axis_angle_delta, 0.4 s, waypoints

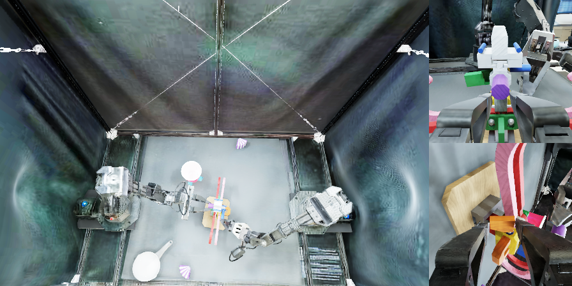R -57 -43 80, 37 75 -55, 9 56 83, 29. L 1 29 133, -15 -99 -2, -99 15 0, 19. Camera -219 16 1240, 44 -1 -90, 1 -100 1

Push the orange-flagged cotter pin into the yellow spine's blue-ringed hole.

right position: 0.5 -0.1 0.1; rotation: 0.89 -0.17 -0.41 0.3; gripper: 0.0
left position: -0.3 -0.1 0.1; rotation: 0.61 -0.01 -0.80 0.5; gripper: 0.8
